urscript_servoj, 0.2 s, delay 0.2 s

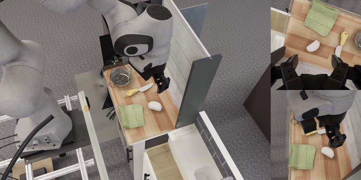R joints -14 -12 10 -153 3 142 111, 407 -32 178, 0 -1 -100, -31 95 -1, 67. Camera 167 -537 947, 18 54 -82, 95 -32 -1
servoj([-0.2459, -0.2084, 0.1787, -2.6765, 0.0462, 2.4728, 1.9358])
rq_move(54)

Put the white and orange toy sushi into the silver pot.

servoj([-0.2968, 0.0418, 0.2099, -2.6574, -0.0210, 2.6983, 2.5293])
rq_move(62)
